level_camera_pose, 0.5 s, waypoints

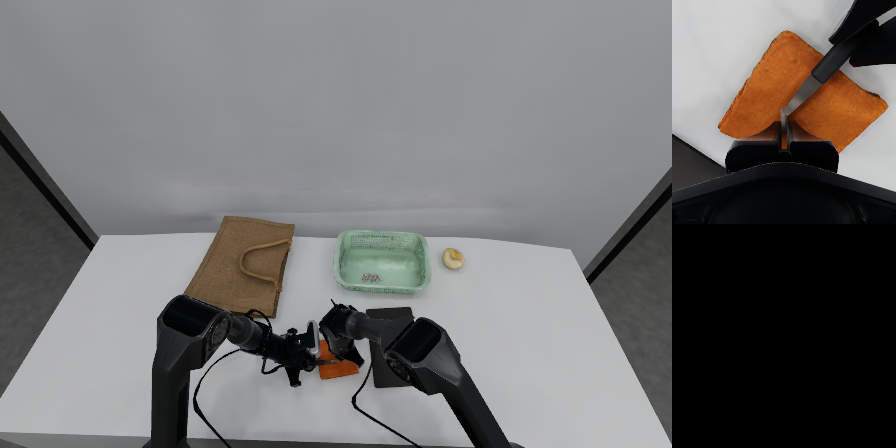R -1 969 396, 4 100 3, -72 0 69, 4. L -86 958 371, 52 85 9, -14 -2 99, 13. Camera 989, -1 74 67, 100 2 0
R500742349504600503428500569004 L478740343552585509486498599013

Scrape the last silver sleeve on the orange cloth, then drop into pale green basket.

R500743349503600504428499569000 L479740343552585509487497599000
